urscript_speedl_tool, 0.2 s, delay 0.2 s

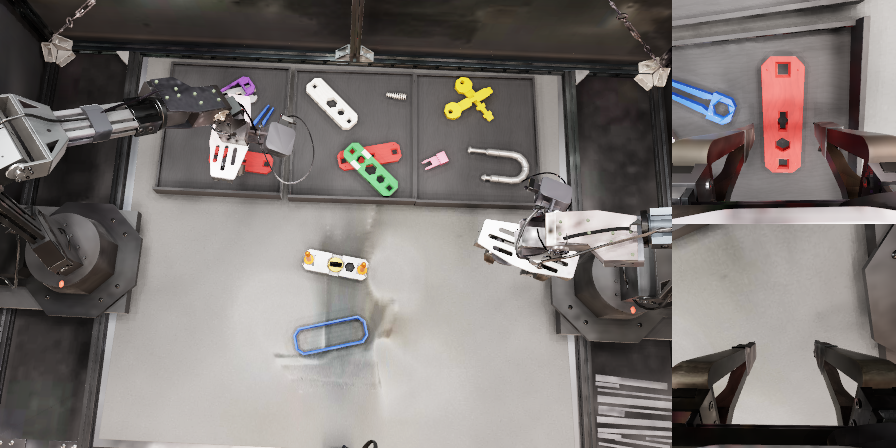R 287 959 163, 0 100 -1, 93 0 -36, 49. L -178 1020 375, 0 100 1, -15 1 -99, 49. Camera 1061, 0 97 23, 100 0 0

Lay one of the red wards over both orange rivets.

speedl(in_tool([0.000, 0.000, 0.000, 0.00, 0.00, 0.00]), a=5) # right
rq_move(12) # right
speedl(in_tool([0.000, 0.002, 0.029, 0.00, 0.00, 0.00]), a=5) # left
rq_move(9) # left
